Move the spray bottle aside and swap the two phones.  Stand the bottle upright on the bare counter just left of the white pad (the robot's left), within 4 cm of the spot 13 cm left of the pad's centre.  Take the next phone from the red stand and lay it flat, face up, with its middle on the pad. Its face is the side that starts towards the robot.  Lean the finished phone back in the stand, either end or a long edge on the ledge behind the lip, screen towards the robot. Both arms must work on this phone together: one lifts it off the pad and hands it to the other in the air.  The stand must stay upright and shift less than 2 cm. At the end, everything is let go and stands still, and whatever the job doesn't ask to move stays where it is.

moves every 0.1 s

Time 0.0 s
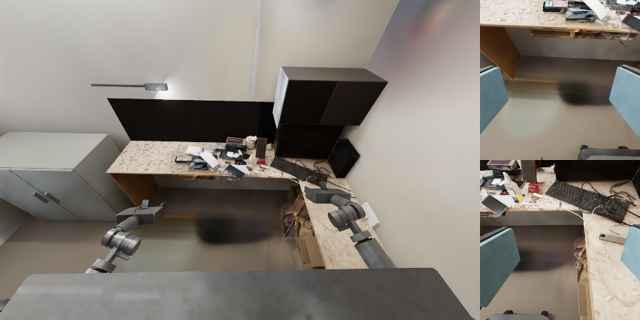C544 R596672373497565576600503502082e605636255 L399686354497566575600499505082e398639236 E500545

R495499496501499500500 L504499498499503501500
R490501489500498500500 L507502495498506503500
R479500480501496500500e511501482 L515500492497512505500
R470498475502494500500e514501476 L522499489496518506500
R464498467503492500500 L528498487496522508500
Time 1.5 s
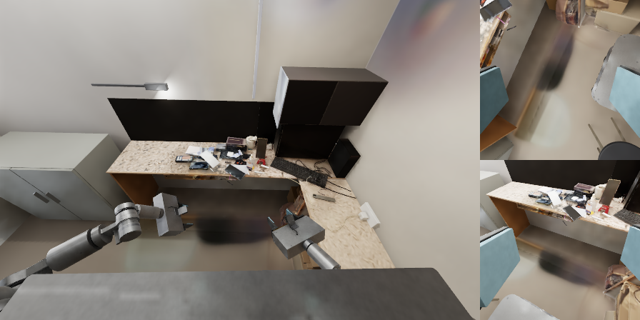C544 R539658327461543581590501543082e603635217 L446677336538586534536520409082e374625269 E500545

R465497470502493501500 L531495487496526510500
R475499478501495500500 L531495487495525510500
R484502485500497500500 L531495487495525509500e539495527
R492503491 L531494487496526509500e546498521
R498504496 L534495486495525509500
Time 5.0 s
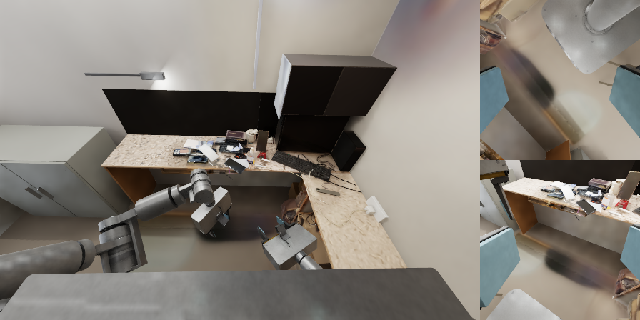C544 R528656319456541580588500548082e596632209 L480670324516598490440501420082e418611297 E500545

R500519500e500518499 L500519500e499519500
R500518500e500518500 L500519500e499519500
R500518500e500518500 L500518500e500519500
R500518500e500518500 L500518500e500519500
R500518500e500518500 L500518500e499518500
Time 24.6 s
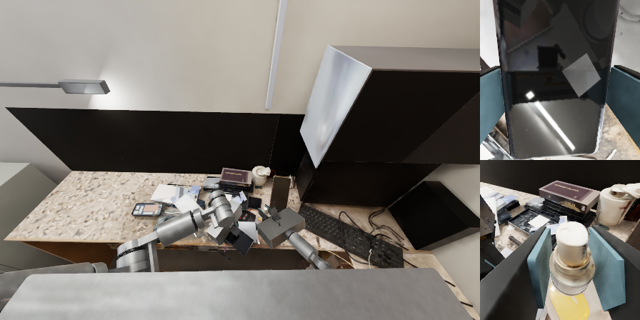C545 R525660334455541580587501549026e596638227 L491684318511599502444508417074e433619280 E500545

R490500499 L486494504499496499500
R480500498500497500500 L473488507497491499500
R471501497500495500500 L462482509497487499500
R463500497500494500500 L451477512496484498500
R458499497500493500500 L445474513495482497500e457503511
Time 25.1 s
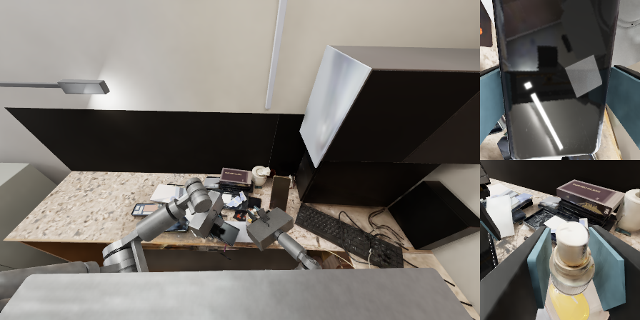C545 R512661332449541576583500556026e591638231 L472674321514599498464503407074e421622281 E500545

R455499496500492500500 L442472516496481497500e454499513
R456499496500493500500 L441471517496481498500
R456499496500493500500 L442471516495481498500
R455499496500493500500e485497524 L442471515496481498500
R456499497500493500500e485496526 L449475513497483498500
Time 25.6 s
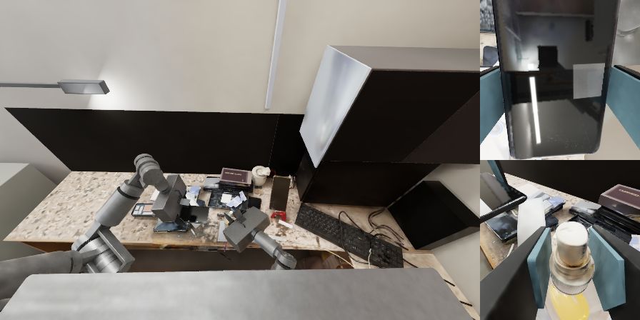C545 R488661330440542568575500566026e581636241 L441659328519598495498495400074e402620285 E500545

R456499497501492500500 L456479512497486498500
R458501496501493500500 L469485509497490498500e480492506
R461503496500495500500 L480490506499493499500
R467506497500497500500e482492516 L490496503
R471509498500497501500e484492515 L498499501
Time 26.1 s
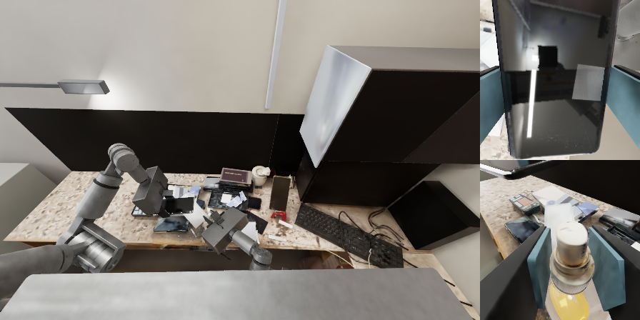C545 R467662327433541561568501574026e570632249 L429654331522597495512492401074e395617287 E500545

R479513499
R485514499
R491511499e494496507
R496509500e501498512
R498505501
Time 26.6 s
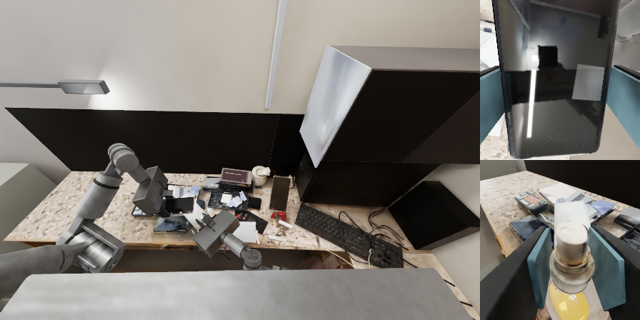C545 R460667326431540560566501575026e565630251 L429653331522597495512492401074e395617287 E500545

R500505500
R500502500500500500534
R500501500500500500534e506499513
R500501500500500500521e506499513
R501501501
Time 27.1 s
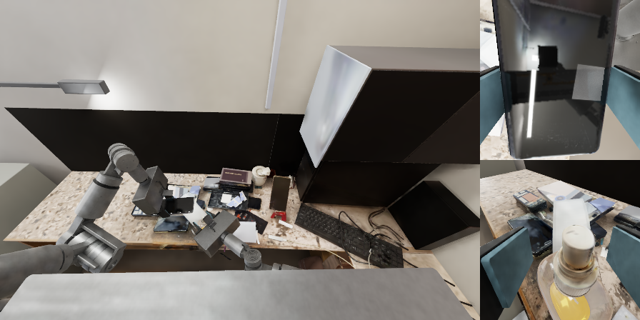C545 R460668327431541560566501575059e567629255 L429653331522597495512492401074e395617287 E500545

hold
hold
hold
hold
hold
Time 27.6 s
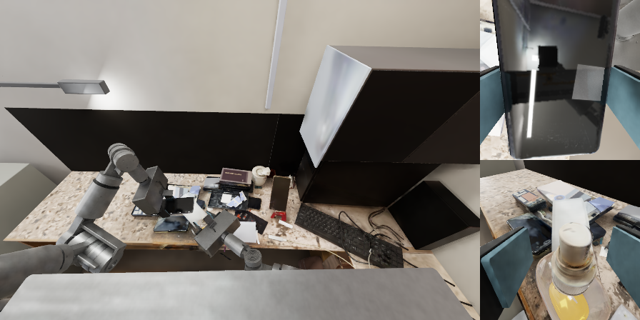C545 R461668327432541560566501575059e567630255 L429653331522597495512492401074e395617287 E500545

R503499497500500500515
R506496494500501500515
R514493490499501499513
R519489486498501499507e525507503
R528487488495505496500e524505507
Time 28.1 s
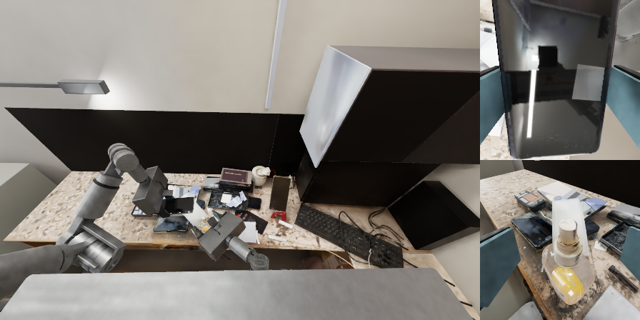C545 R468664322435544562569501572081e573632254 L429653331522597495512492401074e395617287 E500545

R535486491492508493500
R540485498488512491500
R545486504484515488500
R546485510486517490500
R545484514489519493500e490491520
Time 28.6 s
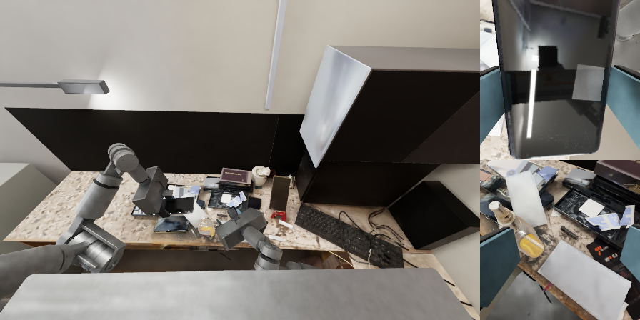C545 R490658324459567562584501554081e574631257 L429653331522597495512492401074e395617287 E500545

R547487519492521494500e496491523
R546485524496520496500
R547487524497521498500
R548487525498522498500
R547487525499521498500e505490525
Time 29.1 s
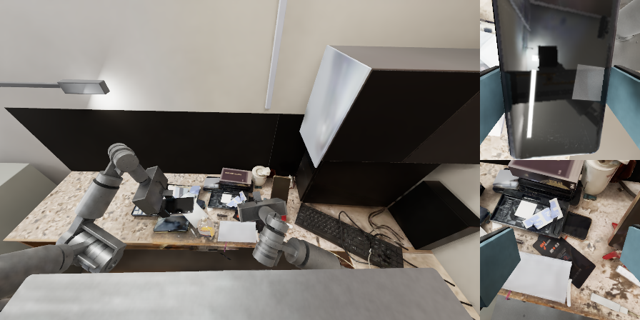C545 R518651337493576565599498513081e572627267 L429653331522597495512492401074e395617287 E500545

R547488525499521498500e508487529
R547489526499520497500
R544491524498519497500
R537499522499514498500
R530505521500510499500e517493518
